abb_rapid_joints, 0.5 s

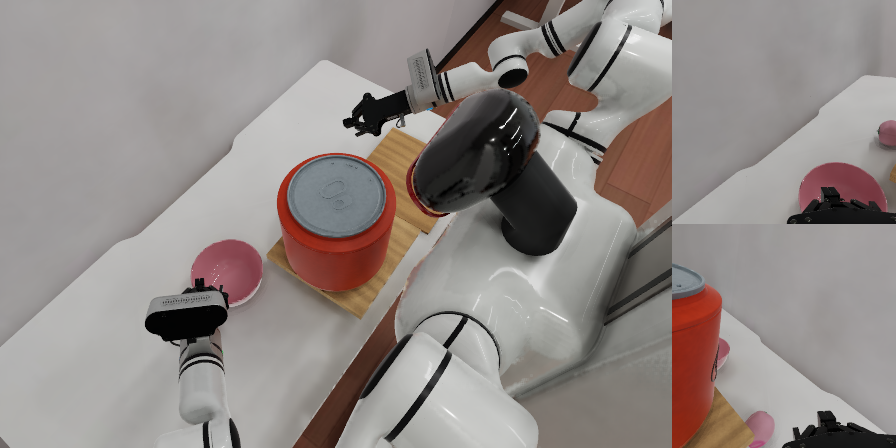R joints 6 54 37 102 -127 -18 -10, 383 -240 109, 73 50 -46, 66 -69 29, 0. L joints -6 -64 -45 -104 129 2 8, 393 203 90, 69 -51 -51, -67 -71 -21, 0. Camera 29 316 803, 29 -42 -86, -82 -57 0
T_ROB_R: MoveAbsJ [5.9,53.8,36.6,102.4,-126.9,-17.9,-9.6], vmax, fine, tool0;
T_ROB_R: g_MoveTo 0.0;
T_ROB_L: MoveAbsJ [-5.7,-64.4,-44.9,-103.9,128.9,2.3,7.7], vmax, fine, tool0;
T_ROB_L: g_MoveTo 0.0;

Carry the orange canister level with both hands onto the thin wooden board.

T_ROB_R: MoveAbsJ [39.9,32.1,6.9,109.2,-142.5,-20.2,20.4], vmax, fine, tool0;
T_ROB_L: MoveAbsJ [-45.2,-39.5,-9.4,-113.4,124.2,7.6,-9.2], vmax, fine, tool0;
